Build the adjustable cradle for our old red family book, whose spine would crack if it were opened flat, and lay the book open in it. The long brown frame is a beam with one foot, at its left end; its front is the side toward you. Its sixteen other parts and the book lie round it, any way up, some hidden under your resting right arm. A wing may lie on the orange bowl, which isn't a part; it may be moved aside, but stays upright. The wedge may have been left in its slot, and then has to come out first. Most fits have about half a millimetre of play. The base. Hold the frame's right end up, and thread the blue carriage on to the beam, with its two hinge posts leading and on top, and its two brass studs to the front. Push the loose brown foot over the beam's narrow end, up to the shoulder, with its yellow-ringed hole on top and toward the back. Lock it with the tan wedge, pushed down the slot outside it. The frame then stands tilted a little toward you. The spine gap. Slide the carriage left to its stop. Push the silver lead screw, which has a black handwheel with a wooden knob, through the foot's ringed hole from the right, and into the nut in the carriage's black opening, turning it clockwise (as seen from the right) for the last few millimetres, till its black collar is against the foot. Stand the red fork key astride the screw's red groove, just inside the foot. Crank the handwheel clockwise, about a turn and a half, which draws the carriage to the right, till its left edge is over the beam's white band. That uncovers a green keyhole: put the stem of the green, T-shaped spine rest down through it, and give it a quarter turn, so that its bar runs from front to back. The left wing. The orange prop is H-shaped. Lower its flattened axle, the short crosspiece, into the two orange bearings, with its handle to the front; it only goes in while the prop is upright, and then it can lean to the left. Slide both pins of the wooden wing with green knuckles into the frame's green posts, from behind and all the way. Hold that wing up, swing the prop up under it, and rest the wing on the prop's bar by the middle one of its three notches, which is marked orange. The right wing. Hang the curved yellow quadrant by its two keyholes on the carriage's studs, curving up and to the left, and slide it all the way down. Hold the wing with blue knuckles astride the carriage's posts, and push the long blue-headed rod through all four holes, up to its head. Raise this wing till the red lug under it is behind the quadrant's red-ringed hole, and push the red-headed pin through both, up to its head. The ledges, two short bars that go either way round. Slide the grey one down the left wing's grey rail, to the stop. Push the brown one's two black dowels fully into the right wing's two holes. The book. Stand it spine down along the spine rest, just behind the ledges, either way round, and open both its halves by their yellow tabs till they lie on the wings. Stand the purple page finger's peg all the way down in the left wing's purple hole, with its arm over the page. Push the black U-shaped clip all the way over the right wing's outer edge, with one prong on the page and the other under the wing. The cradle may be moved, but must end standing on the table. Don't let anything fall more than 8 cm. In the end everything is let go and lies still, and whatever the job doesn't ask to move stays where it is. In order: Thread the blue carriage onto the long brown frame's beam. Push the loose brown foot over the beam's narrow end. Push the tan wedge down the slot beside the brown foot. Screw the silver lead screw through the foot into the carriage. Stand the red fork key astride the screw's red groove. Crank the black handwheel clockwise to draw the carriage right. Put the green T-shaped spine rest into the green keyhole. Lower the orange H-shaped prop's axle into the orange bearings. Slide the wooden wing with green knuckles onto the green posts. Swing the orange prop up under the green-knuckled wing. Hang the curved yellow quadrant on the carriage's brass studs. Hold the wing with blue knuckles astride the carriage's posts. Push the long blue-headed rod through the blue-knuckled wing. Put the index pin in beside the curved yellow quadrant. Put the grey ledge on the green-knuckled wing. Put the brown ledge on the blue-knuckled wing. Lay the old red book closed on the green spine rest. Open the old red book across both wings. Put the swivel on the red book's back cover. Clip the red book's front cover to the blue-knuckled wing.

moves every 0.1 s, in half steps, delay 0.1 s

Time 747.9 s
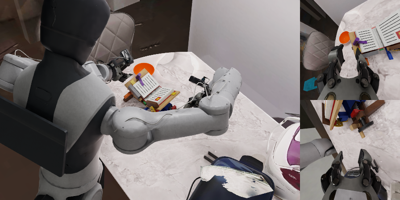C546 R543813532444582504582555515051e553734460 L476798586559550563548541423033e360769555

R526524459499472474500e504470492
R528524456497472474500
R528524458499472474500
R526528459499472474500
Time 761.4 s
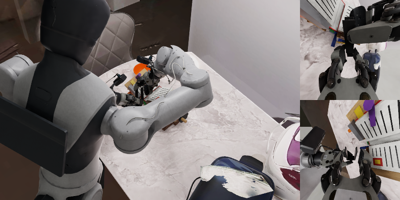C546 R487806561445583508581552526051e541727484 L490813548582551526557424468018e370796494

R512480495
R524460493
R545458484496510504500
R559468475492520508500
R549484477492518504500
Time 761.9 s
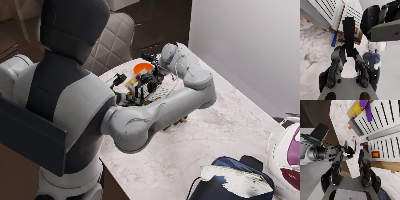C546 R492800558443582508581555521051e543725480 L490813548582551526557424468018e370796494

R547492474492522506500
R552496465489528511500e531516442
R547500476492520506500e524516457
R541500474492520508500
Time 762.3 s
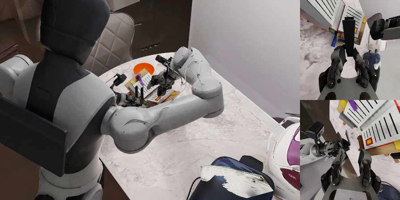C546 R503799553440579513580560504051e549726470 L490813548582551526557424468018e370796494

R550498465489526511500
R543500474490520507500
R543502474490520507500
R550500465489526511500
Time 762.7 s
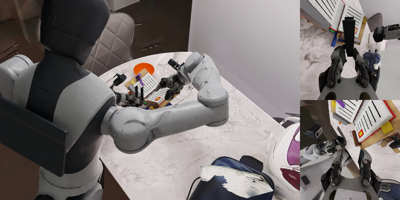C546 R511798549438577517576564488051e552727462 L490813548582551526557424468018e370796494

R543502472490520507500
R543502472490520509500
R550498467489528511500e509516451
R545502474490522507500e508514460
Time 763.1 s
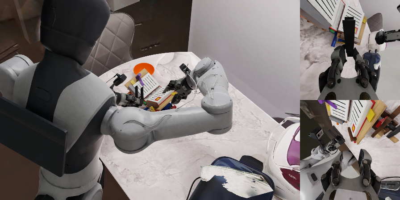C546 R520798543436574522568567471051e554728455 L490813548582551526557424468018e370796494

R541500474492520508500
R550500467489526511500
R543502474490520507500
R543502474490522509500
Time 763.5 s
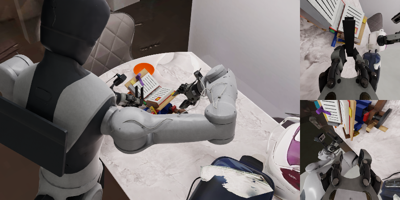C546 R529798538436572528558569456051e556730446 L490813548582551526557424468018e370796494

R552500467489528513500
R547504474490520507500
R545504472490520507500
R552500467489528511500
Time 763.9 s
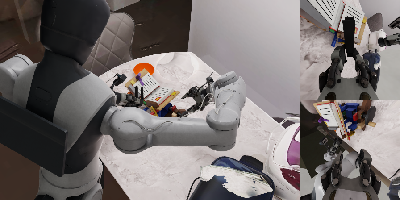C546 R538798533437570533546569444051e556731441 L490813548582551526557424468018e370796494

R545502474492522506500
R539500476492518506500
R539498474490520509500
R545502474490522509500
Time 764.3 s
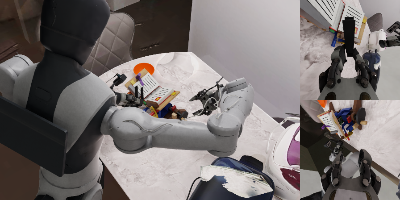C546 R546798528438569538533567433051e556731436 L490813548582551526557424468018e370796494

R525500485494512504500
R519500487496510502500
R519500487496510504500
R521500487496510504500
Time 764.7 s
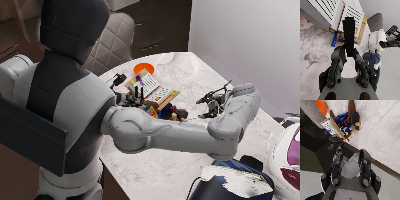C546 R552798525440568542524565428051e556731433 L490813548582551526557424468018e370796494

R517500489496508504500
R513500489496508504500
R513500489496508502500
R513502489496506502500
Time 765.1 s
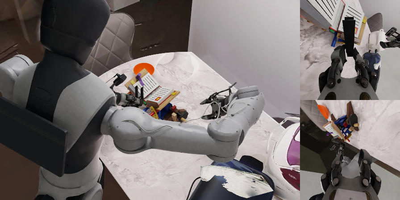C546 R555798523441567544518564425051e555731431 L490813548582551526557424468018e370796494

R514500491496506502500
R512500493496506502500
R506498496
hold
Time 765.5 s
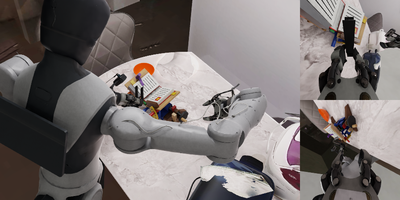C546 R558798522442568545514562423051e555732430 L490813548582551526557424468018e370796494

hold
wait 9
L500484500
L500470500
L502462502
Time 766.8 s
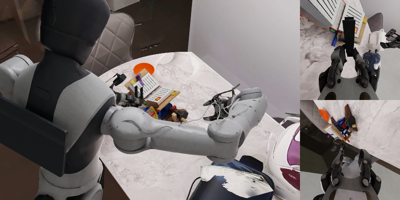C546 R558798522442568545514562423051e555731430 L490812548582551526557424469018e370796495

L502470500
L502476500
L502480500
L502482500
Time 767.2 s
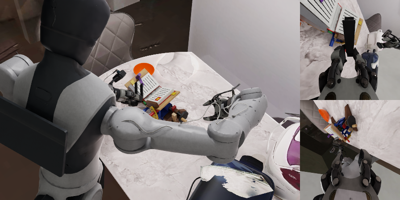C546 R558798522442568545514562423051e555731430 L490807548582551526557424468018e370796496

L502482500
L502482500
L502484500
L502490500
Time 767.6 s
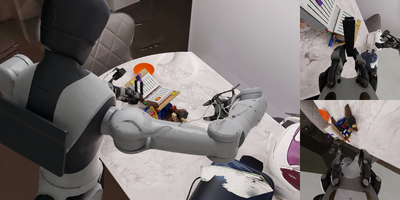C546 R558798522442568545514562423051e555731430 L490804548582551526557424468018e371796497

L502494500e506500492
L502496500e506500492
hold
hold
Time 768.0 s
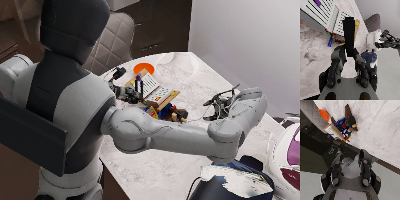C546 R558798522442568545514562423051e555731430 L490803548582551526557424468018e372796496

hold
L502498500e500500500
L506496498500502498490e502500502
L514492495498502494490e504500506
L522490493496502492490e509502510
L528488491494504492490e513502513
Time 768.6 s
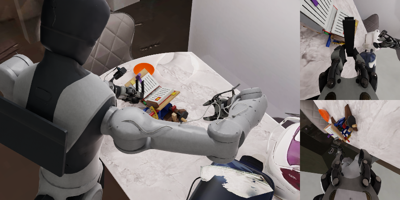C546 R558798522442568545514562423051e555731430 L492802547584549524555422469018e372797497

L533484488491504490490e517502517
L537480486491504488490e517502519
L541478482491506488490e519502521
L545476482489506487490e523502525
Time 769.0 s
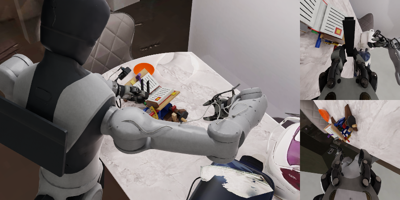C546 R558798522442568545514562423051e555731430 L499799544588544519548417472018e375797500

L549474481487504487490e525500527
L551474479485506487490e528500529
L553472477483506487490e530498530
L553472479483506487490e530496532
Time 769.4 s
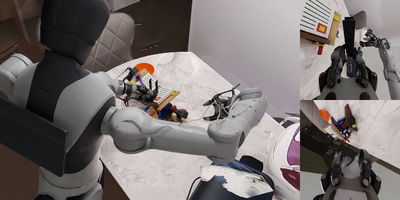C546 R558798522442568545514562423051e555731430 L508794540592537511538410480018e380797505

L553472477481506487490e532494534
L553472479481506489490e534492536
L553474477480506491490e536490538
L553476477478504493490e538488538
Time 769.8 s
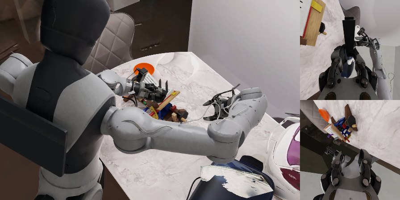C546 R558798522442568545514562423051e555731430 L519788536596529503529405493018e387796512

L551480477478504497490e538486538
L549482477478506499490e538484540
L549484479478506499490e538482540
L547490480478504503490e538478540
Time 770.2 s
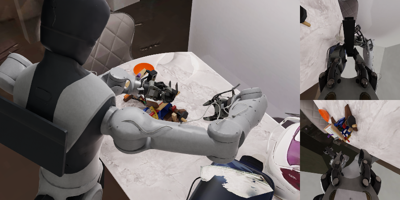C546 R558798522442568545514562423051e555731430 L529784531596526495527404510018e394793520

L545494482478502505490e538476540
L543498482478502507490e538474538
L539504484479502511490e538470538
L537506484481502515490e540468538
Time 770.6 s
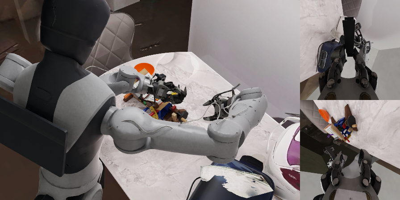C546 R558798522442568545514562423051e555731430 L538783527595529488531409527018e402788528

L533510488481502517490e538466536
L530514490483500517490e536464534
L526520493485498521490e536462534
L522520493485500523490e536460532
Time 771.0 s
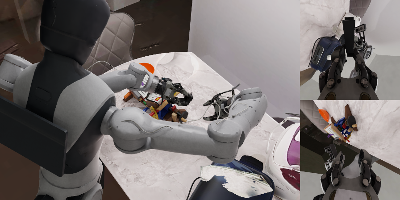C546 R558798522442568545514562423051e555731430 L544785524591538483542418540018e409781535

L518520497485500523490e534458530
L514522503487496525490e532456528
L510522503489496525490e531456526
L506520504491496524490e529456525
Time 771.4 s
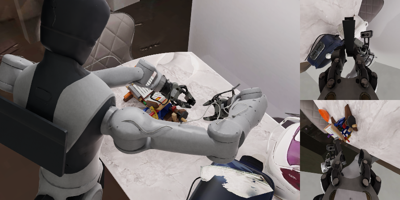C546 R558798522442568545514562423051e555731430 L547790523584551479554432550018e416773540

L501522510491496526490e527454523
L499518512491496526490e527454519
L495516516493494526490e525454517
L493512514495494524490e523456515
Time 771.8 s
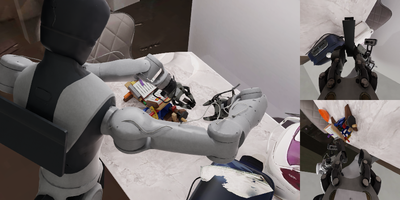C546 R558798522442568545514562423051e555731430 L547794525573564477564448557018e422764544

L491510517495494524490e521456513
L489506517495494522490e521456511
L487504519497494522490e517458511
L487502519497494520490e517460509
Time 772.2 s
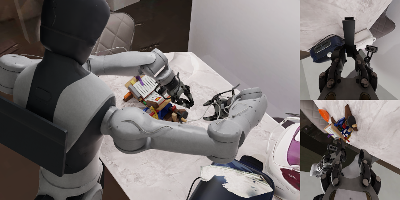C546 R558798522442568545514562423051e555731430 L544796527562574476569463563018e426756547

L487498519497494518490e514462507
L485496519499494518490e514464505
L487492519499494516490e514466503
L489492515499496514490e512468501
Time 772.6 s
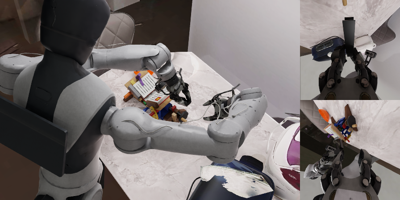C546 R558798522442568545514562423051e555731430 L541796530553581476570475567018e429748548

L489492515499496514490e510470501
L489492515499496512490e508474502
L491492513500496508490e506478502
L493494512500498508490e506482502
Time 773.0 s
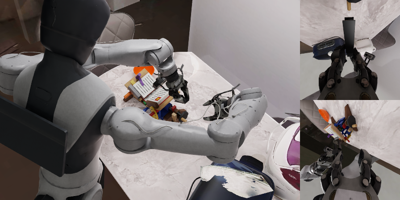C546 R558798522442568545514562423051e555731430 L539794532546585475570482569018e430743549

L493494510500498506490e506484500
L496494508500498504490e504488500
L496498506e502494500
L498500506e502496500
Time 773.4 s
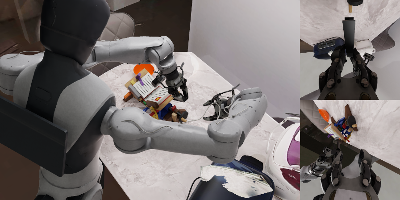C546 R558798522442568545514562423051e555731430 L538793533543587475570485570018e431741549

hold
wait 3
L498522504
L496540504500498502490
L494548504
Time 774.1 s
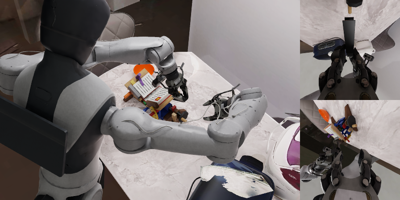C546 R558798522442568545514562423051e555731430 L538795533543587475570485570018e431741549

L496538502
L498530500
L498520500e500494502
L494514502e498490506
